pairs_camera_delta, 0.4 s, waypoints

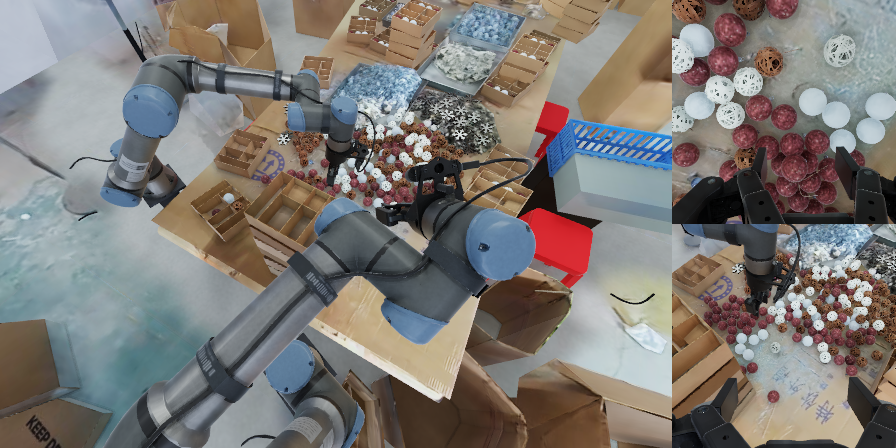R 145 -43 632, -14 -23 96, 98 -18 10, 87. L -12 -168 1080, -12 49 86, -22 84 -50, 58. Camera 987, 0 -51 -86

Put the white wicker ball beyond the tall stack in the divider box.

R: position x=+0 y=+0 z=+0 grip=+1 | L: position x=+71 y=+78 z=-15 rotation rx=+0.6 ry=-3.5 rz=-3.4 grip=-1
